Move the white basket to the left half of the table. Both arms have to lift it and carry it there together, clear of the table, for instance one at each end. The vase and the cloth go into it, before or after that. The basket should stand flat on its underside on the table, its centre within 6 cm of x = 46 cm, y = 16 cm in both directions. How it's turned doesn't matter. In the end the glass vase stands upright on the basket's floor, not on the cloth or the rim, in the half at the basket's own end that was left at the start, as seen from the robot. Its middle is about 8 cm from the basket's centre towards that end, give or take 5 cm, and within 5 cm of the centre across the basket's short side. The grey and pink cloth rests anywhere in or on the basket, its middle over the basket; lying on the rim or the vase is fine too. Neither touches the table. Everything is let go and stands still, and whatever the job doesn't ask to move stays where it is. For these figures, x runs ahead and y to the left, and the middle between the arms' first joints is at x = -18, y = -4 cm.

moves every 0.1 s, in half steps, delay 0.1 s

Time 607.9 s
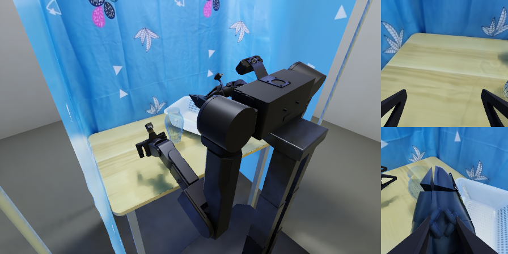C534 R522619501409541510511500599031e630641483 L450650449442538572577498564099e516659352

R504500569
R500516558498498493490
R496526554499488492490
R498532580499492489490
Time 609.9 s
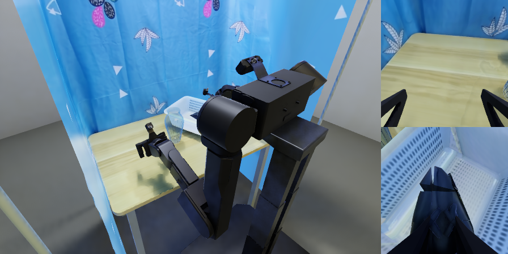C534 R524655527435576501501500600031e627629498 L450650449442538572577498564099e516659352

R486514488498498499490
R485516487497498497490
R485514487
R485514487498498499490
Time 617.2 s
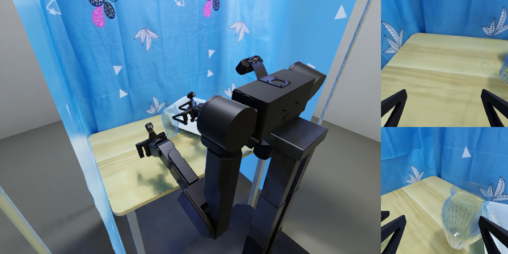C534 R483632485405520524524501597099e598657460 L450650449442538572577498564099e516659352

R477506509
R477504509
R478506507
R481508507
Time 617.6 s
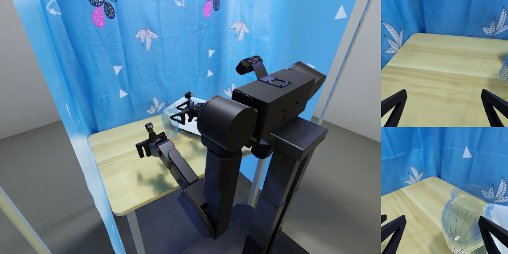C534 R480632486405520524524501597099e595656461 L450650449442538572577498564099e516659352

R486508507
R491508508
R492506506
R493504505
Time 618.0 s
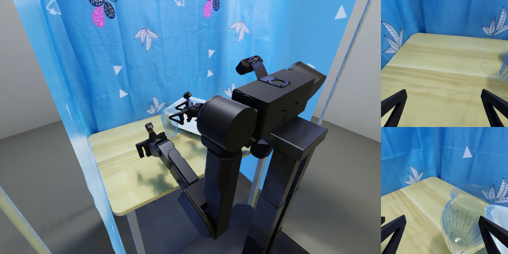C534 R479632486405520524524501597099e594656461 L450650449442538572577498564099e516659352

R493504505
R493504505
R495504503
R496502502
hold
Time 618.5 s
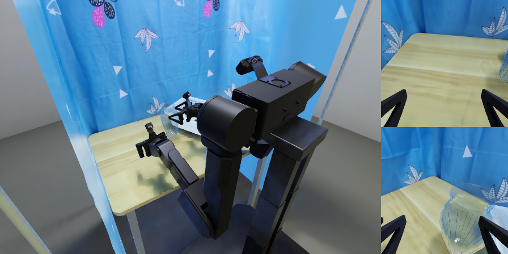C534 R478633487405521524525501597099e594656462 L450650449442538572577498564099e516659352

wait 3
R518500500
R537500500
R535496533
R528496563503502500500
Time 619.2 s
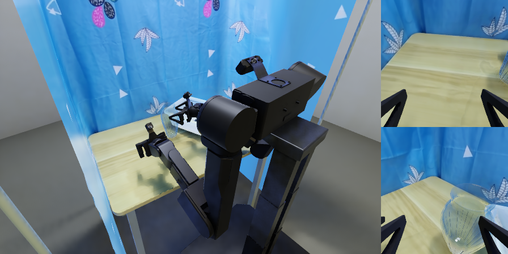C534 R480633486405521523524502597099e594656462 L450650449442538572577498564099e516659352

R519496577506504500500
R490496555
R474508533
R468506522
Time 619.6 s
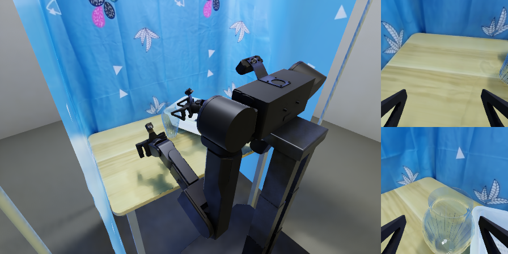C534 R480632496405520524525500597099e595654468 L450650449442538572577498564099e516659352

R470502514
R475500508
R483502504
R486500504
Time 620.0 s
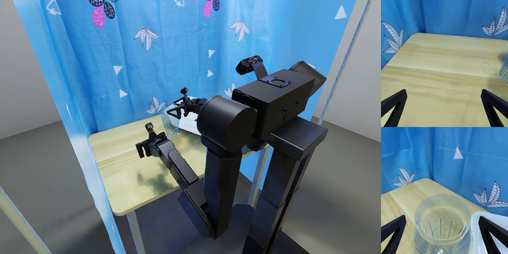C534 R475632499405520525525500597099e591652470 L450650449442538572577498564099e516659352

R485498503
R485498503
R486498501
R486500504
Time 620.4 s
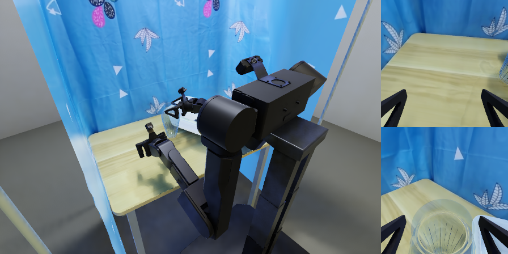C534 R472633500405520525525500597099e588651471 L450650449442538572577498564099e516659352

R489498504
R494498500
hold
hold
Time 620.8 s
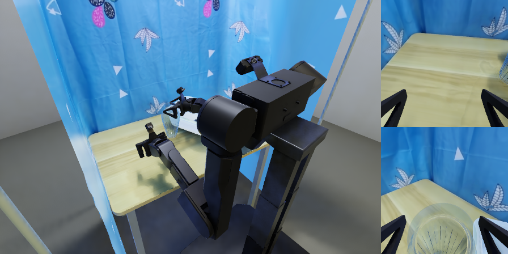C534 R470633501405520525525500597099e587651472 L450650449442538572577498564099e516659352

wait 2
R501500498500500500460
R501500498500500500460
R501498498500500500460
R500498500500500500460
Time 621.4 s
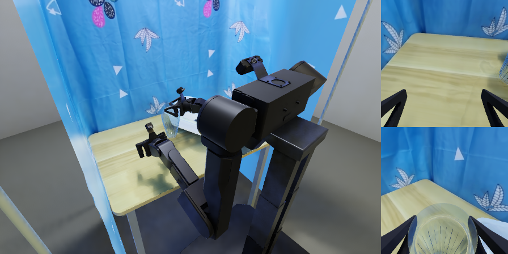C534 R470632501405520525525500597070e587651472 L450650449442538572577498564099e516659352

R500496500500500500460
R501498498500500500460
R501478498
R500460500
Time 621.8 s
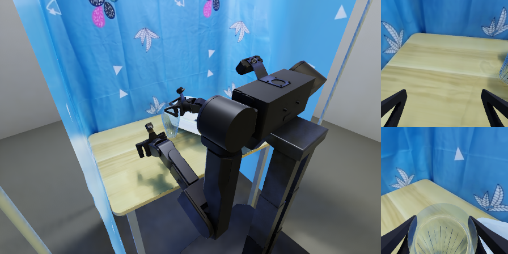C534 R470632500405521525525500597070e586650472 L450650449442538572577498564099e516659352

R500428500
R499396502502500507490
R494384498505498512490
R496390499505498515490
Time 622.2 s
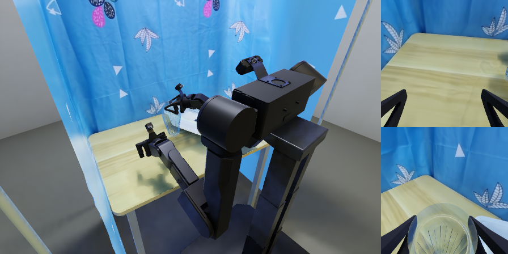C534 R470627500407527524525500597070e584649473 L450650449442538572577498564099e516659352

R500430500504500511490
R503458503504502508490
R503468503502500507490
R502466501502500507490
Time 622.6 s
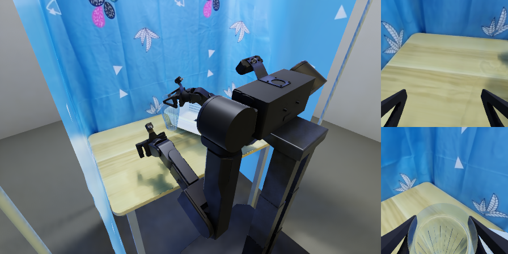C534 R470620500406525524525500597070e581647475 L450650449442538572577498564099e516659352

R502466501504500508490
R502466501504500508490
R502470501502500507490
R500482500
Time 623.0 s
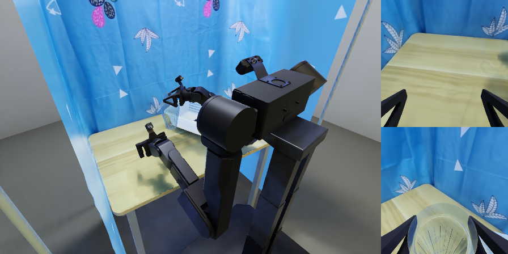C534 R470617500406523524525499597070e581647475 L450650449442538572577498564099e516659352

R500492500
hold
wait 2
R503480505
R505462512500502500490
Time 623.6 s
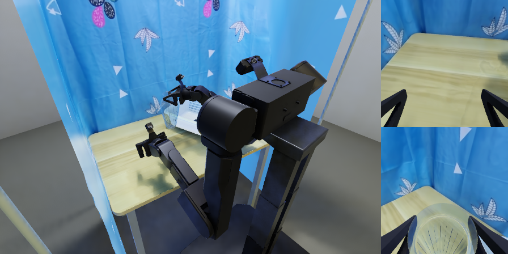C534 R470616500405522524525500597070e580647476 L450650449442538572577498564099e516659352

R515430531503508503490
R524414546503512503490
R530432557502514504490
R532458564502516501490
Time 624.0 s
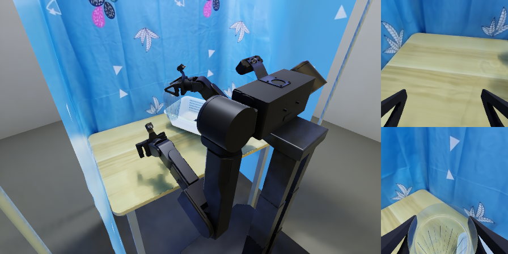C534 R473603506407521529530500595070e577643480 L450650449442538572577498564099e516659352

R537486568500516497490
R542498578503518497490
R544504584501520496490
R542510583501520496490
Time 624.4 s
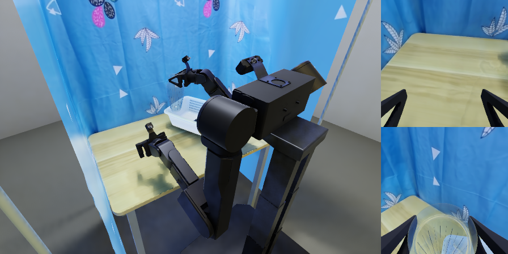C534 R479597517410519538539501592070e578641484 L450650449442538572577498564099e516659352

R539516583500518494490
R541520587501520493490
R544520590501522493490
R541538582500520494490
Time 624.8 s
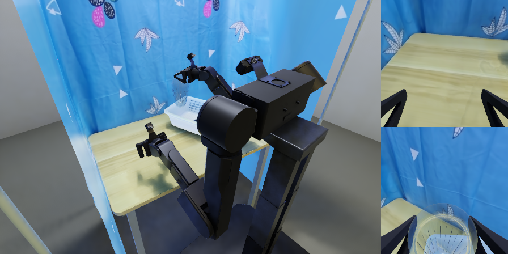C534 R486597530414519547548501587070e582640487 L450650449442538572577498564099e516659352

R536556575500516494490
R535572570498516490490
R530594552496512489490
R520600532496508492490
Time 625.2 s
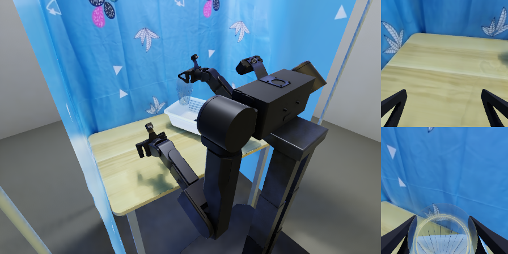C534 R490602541418518555556501583070e586641487 L450650449442538572577498564099e516659352

R516606521496506492490
R514578517498504490490
R511568515498502490490
R511558515501502493490
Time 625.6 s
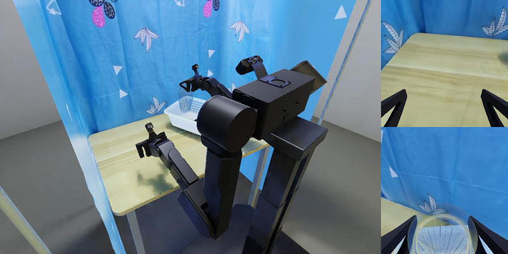C534 R491615543419518556558502582070e590644483 L450650449442538572577498564099e516659352

R512570513501504490490
R514574512499504489490
R512562513498502490490
R511544512499502492490
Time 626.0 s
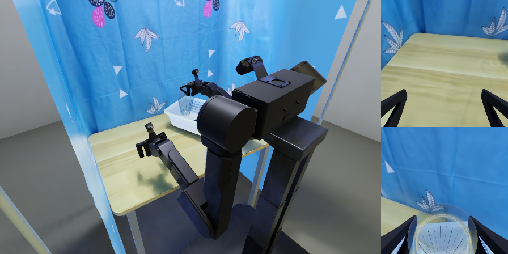C534 R492622543420518557558502581070e592646482 L450650449442538572577498564099e516659352

R511538512499502492490
R512540510499502492490
R512546510499502492490
R513548509499502492490
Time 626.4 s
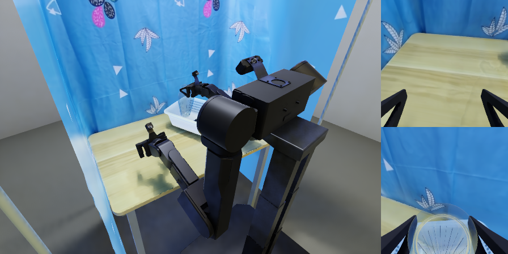C534 R492624544420518557558502581070e593646481 L450650449442538572577498564099e516659352

R513546509499502492490
R512540510499502492490
R512534510499502492490
R511528509501502493490
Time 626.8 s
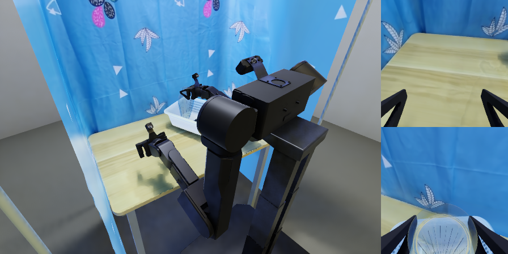C534 R492627544420519557559503581070e593647480 L450650449442538572577498564099e516659352

R511526509501502493490
R511528509501500490490
R512528508499500492490
R512526510499502492490
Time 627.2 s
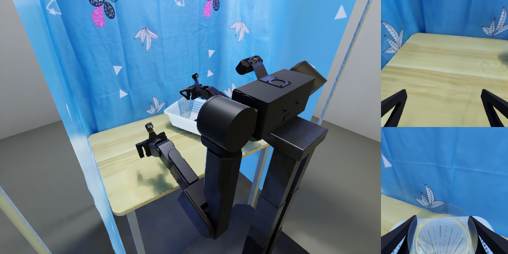C534 R492628544420519557558502581070e593647480 L450650449442538572577498564099e516659352

R509520508500502494490
R505510504
R503506503
R505506504
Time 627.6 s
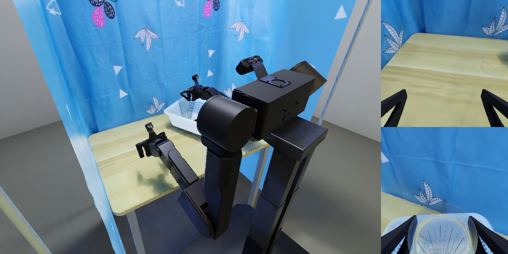C534 R493630544421521557559501581070e594647481 L450650449442538572577498564099e516659352

R503506503
R502506501
R502504501
R503504500
R503504500
R501504498
hold
R500502500500500500532 L502498510500498497470
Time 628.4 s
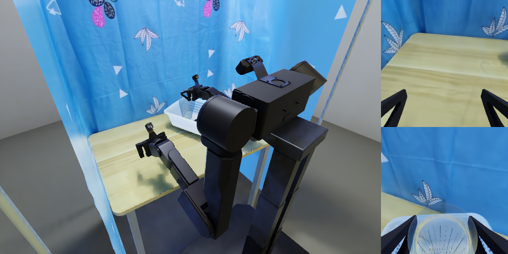C534 R493630545421521557559500581070e595647481 L450650449442538572577498564099e516659352

R502502501500500500532 L506498521500494497470
R500500500500500500528 L513494543501490496484
R498500499500500500508 L524496565502490488500
R514498486 L526496577502488486500
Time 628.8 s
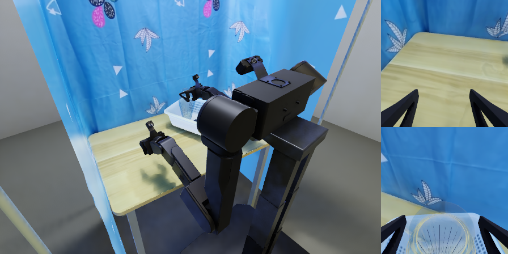C534 R493630545421521558559500581099e595647481 L450650451438539568573498568068e518660356

R529496475 L525496582502486486500
R527496478 L522500561502492491500e487498552
R536492473 L521504552499496492500e472496536
R551486465 L515506547494498492500
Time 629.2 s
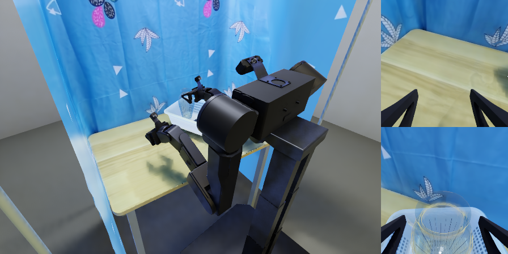C534 R497631541421522557559499581099e599649478 L455648464435544562565490575069e521661375

R560484457 L513502553495494490500
R563496478493498496500 L524494565498494487500
R567500502485494493500 L531500571497496485500e471484562
R565498519490496494500 L525500560498498487500e453484546
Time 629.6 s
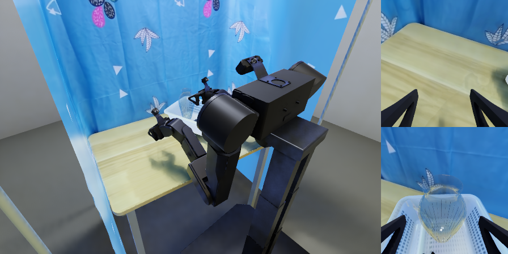C534 R508632536421527555557502582099e608650475 L457648472435551556559488580069e519659384

R559504532488498492500 L522498561494504492500
R551520533479494487500 L517506551490498487500
R547522540482496487500 L518506552492498485500e466478550
R551524554483500486500 L529496564496502483500e457474553
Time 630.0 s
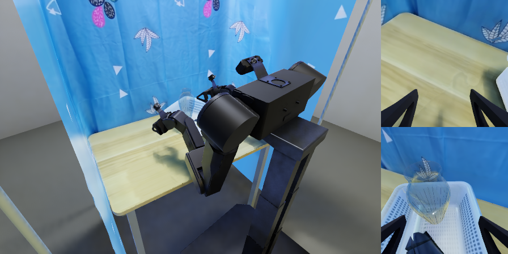C534 R519634540421539547554507584099e618647479 L460648482439559552555485582069e513656394

R549524550479496485500 L526496562492506488500
R547520550480498486500 L514504546492502488500
R547524556477498483500 L524506555490502481500e467468554
R541528551474494481500 L534502571491502477500e463456568
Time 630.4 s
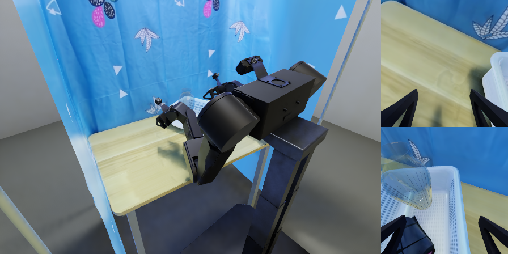C534 R528638548424553537551513585099e623641486 L464648491446568550554482582069e507651404

R529518543485500487500 L517492557492506494500
R511516530483498486500 L521500549492504488500
R496514507485496490500e481492516 L525514529493504486500e478476526
R494512519485496487500 L529506549493504484500e470460545
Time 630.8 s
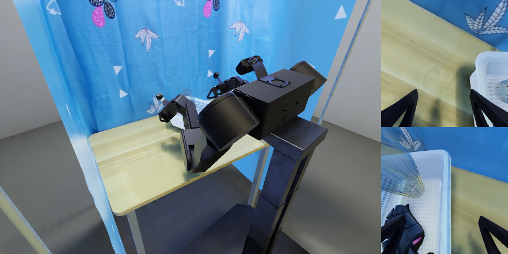C534 R533642554430566528551518584099e624635492 L468648501455575548553480583069e502645413

R497512510488498490500 L510492535494502495500
R482508511486498488500 L504498538492500491500
R476512501485494484500 L519506540492502485500e479460540
R469508503485494487500e472464539 L528510545491502482500e477454543
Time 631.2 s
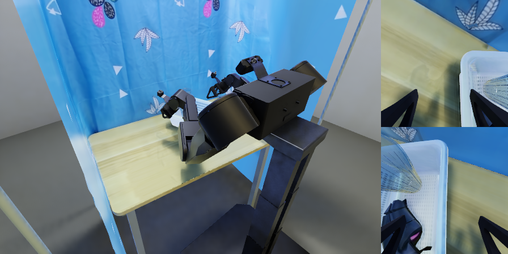C534 R533643557437575521551520584099e620632497 L471647508462580545551478583069e498639420

R476506501490496494500e488470529 L508492531
R487514500492496488500 L507500522495502496500
R492510504489498485500 L516508521494502492500
R483504504491498489500 L519508524495502490500e482466524
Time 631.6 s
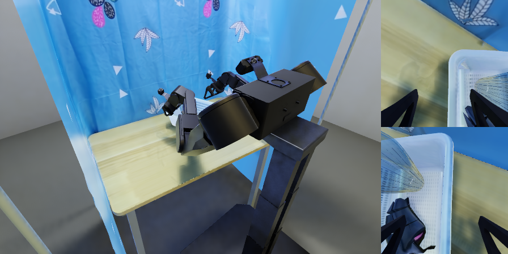C534 R530645556443581513550522584099e616627502 L473647513466584543551478583069e495632425

R477500502491498495500e487466528 L513494524498500493500e472460524
R478510495490496494500e491464526 L497490519496502505500
R496510502498496490500 L487506502
R499504507495500493500 L493512502494498498500
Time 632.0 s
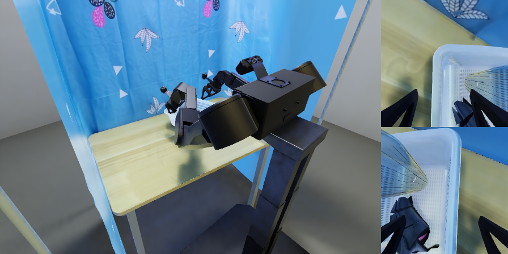C534 R526645556447584507548523584099e614621507 L477646518471585543551475583069e493627430

R495504503492500494500 L498508506495498496500e477474509
R487504502492500494500e489468522 L502504513497500495500e473466514
R486502498494498498500e494472519 L484492507496500507500
R500504503 L484502497
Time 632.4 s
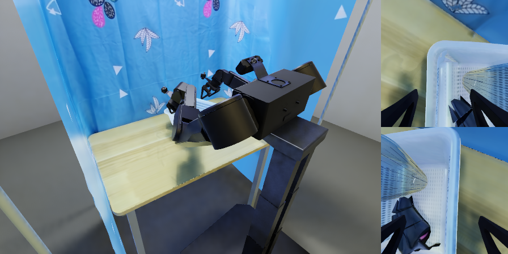C534 R524646556450587504549525584099e612618509 L479646520474587542550475583069e491624431

R505504507 L490510494
R502502504 L490510494
L490508494
L490508494
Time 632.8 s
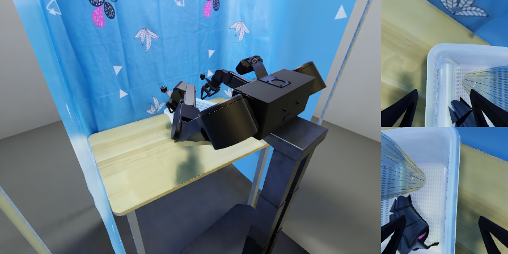C534 R525646557452587504549524584099e612617510 L478646520474587542550475583069e490623432

L491506495
L494504498
hold
hold
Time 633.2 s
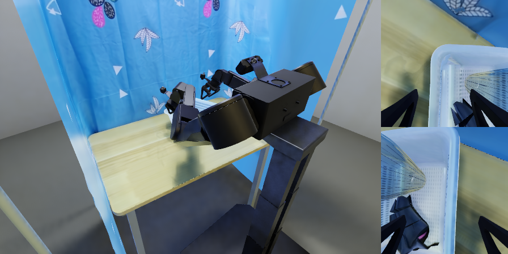C534 R525646557451587503549524584099e612617510 L477647520473587541549476584069e489623431

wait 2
R498514499500500500471 L500516500500502497500
R498530499500502500471 L500530500
R501544498498502499483 L503542497496500492500
R501550493e504500498 L505550494496500489500e496508492
